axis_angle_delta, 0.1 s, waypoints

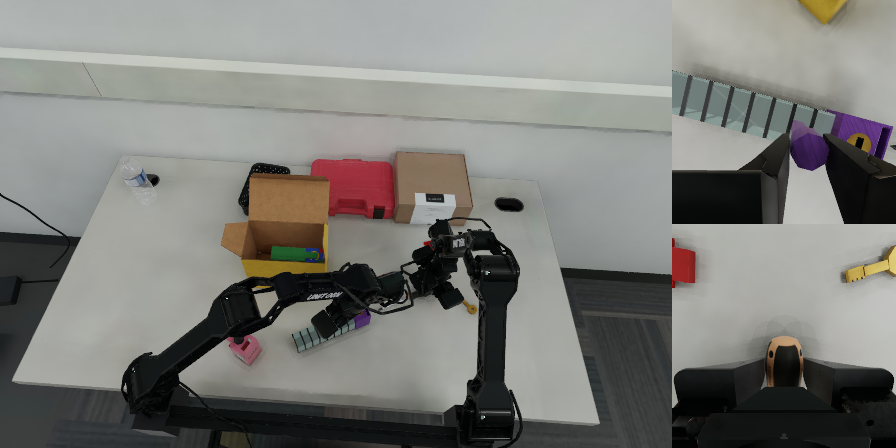R 394 -298 33, 0 0 -100, -87 -49 0, 32. L 249 -43 143, 18 18 -97, 70 -72 0, 19. Camera -138 -41 1136, 55 3 -84, 9 -100 2

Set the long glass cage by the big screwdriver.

right position: -0.4 0.6 -0.2; rotation: 0.83 0.31 0.47 0.2; gripper: 0.1
left position: 0.1 0.0 -1.1; rotation: 0.36 0.20 -0.91 0.5; gripper: 0.0
